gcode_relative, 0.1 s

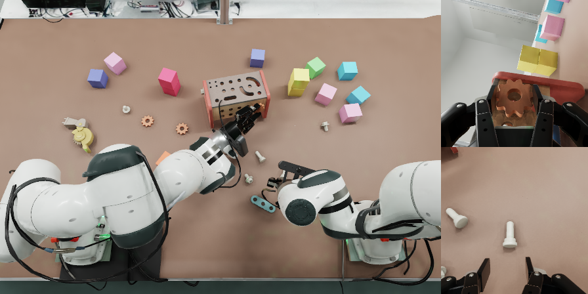R 126 -210 74, 41 -13 -90, -30 -95 0, 50. L 411 -118 114, 64 -76 8, -12 -20 -97, 51. Camera -87 27 1040, 35 0 -94, 0 -100 0

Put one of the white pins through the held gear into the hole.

T1 G91 G1 X3.3 Y-1.4 Z-5.8 A0.0 B0.0 C0.0 S50.0
T2 G91 G1 X0.0 Y0.0 Z0.0 A0.0 B0.0 C0.0 S10.7
